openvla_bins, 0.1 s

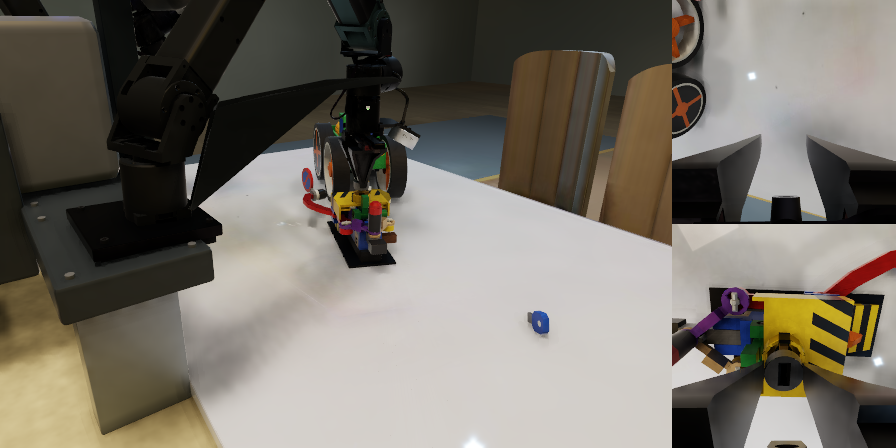R 42 -81 873, -1 92 38, -23 -38 90, 27. L -306 -243 1030, 34 75 57, -84 51 -18, 37. Camera 383, 0 -93 -37

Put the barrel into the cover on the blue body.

128 129 128 128 128 128 46 128 128 128 128 128 128 107
